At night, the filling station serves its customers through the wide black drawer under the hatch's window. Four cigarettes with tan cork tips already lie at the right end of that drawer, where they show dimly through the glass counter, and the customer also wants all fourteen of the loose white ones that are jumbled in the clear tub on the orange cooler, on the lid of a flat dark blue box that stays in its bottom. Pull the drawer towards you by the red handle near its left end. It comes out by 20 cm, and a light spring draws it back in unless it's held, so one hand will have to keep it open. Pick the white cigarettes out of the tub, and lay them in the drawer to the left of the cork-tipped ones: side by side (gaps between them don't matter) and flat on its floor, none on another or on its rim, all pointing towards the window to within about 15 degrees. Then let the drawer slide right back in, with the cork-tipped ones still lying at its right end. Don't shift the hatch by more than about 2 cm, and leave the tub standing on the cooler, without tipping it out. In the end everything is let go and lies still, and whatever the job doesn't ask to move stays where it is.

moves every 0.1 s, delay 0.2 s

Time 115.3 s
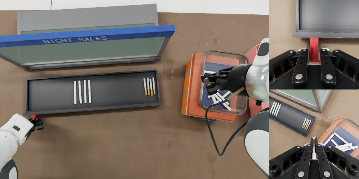C581 R551652276467592521585520548007e604583147 L405713247498594534600499508017e405583134

R473511512497507495493
R469513512498508495493
R478510512499506495493
R476512512499506495493
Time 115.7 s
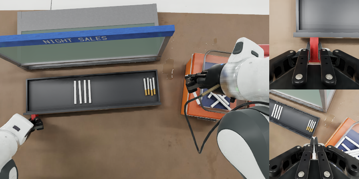C581 R540656277468593519588521543007e601584151 L405713247498594534600499508017e405583134

R473513512498506495493
R468514513498507495493
R476511512499506495493
R474512514500506495493
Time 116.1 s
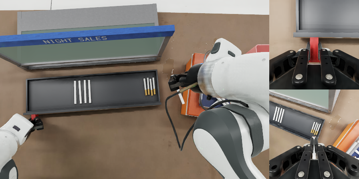C581 R531660277469593518589522539007e597586156 L405713247498594534600499508017e405583134

R473514514500506496493
R468516514499506496493
R476512513500505495493
R475514514500505495493
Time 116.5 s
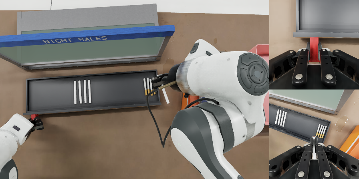C581 R520666279470594517591523535007e593588161 L405713247498594534600499508017e405583134

R473515515500505495493
R467517515500506496493
R475512514500505496493
R473514515501505496493
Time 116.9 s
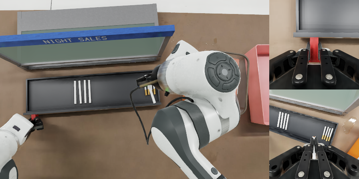C581 R510671280471594516592523532007e588592166 L405713247498594534600499508017e405583134

R472515515501505495493
R467517516501505495493
R475513514501504496493
R473515516501505496493
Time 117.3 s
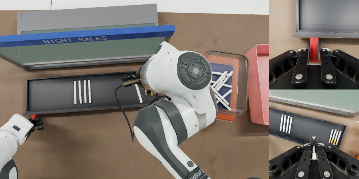C581 R501676280472595515593523529007e583595171 L405713247498594534600499508017e405583134

R472517517500505496493
R467519517500506496493
R475514515501505496493
R473516515500505495493
